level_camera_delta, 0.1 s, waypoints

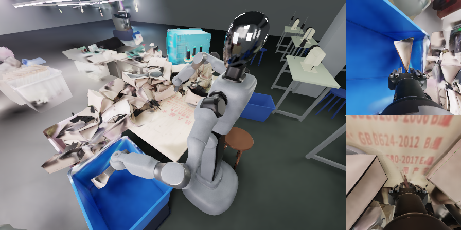R 133 916 1395, 27 85 45, -85 0 52, 22. L -410 912 467, -47 83 31, -70 -56 45, 36. Camera 928, 1 67 74, 100 -1 0

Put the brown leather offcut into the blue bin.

R501500501500499500478 L501533492500498498468
